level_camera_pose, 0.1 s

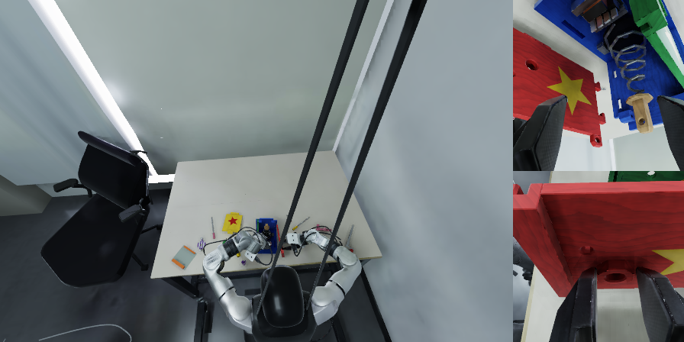R 117 1018 374, -79 61 -2, -10 -10 99, 22. L 17 957 384, 28 84 47, -78 -9 62, 58. Camera 1094, -1 76 65, 100 2 0
R529755343421561498490490599022 L504739346528584547422491562058

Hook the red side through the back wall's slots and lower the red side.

R524757346414550502502500600008
